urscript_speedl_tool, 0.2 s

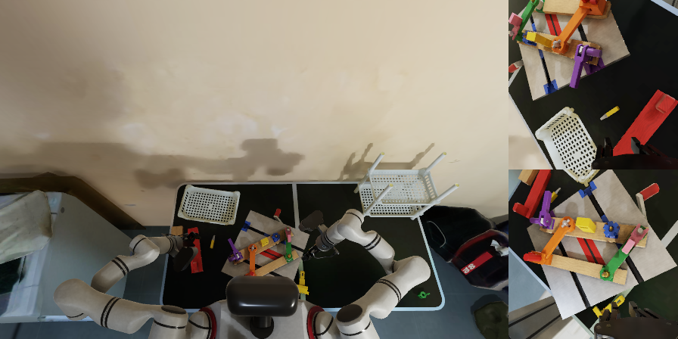R 206 1149 266, -29 95 -9, 74 28 62, 21. L -247 1177 334, 30 90 32, -63 44 -64, 34. Camera 1329, 0 87 50, 100 0 0

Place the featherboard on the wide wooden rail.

speedl(in_tool([-0.132, -0.004, 0.055, 0.22, 0.12, -0.50]), a=5) # right
rq_move(170) # right
speedl(in_tool([0.000, 0.000, 0.000, 0.00, 0.00, 0.00]), a=5) # left
rq_move(117) # left
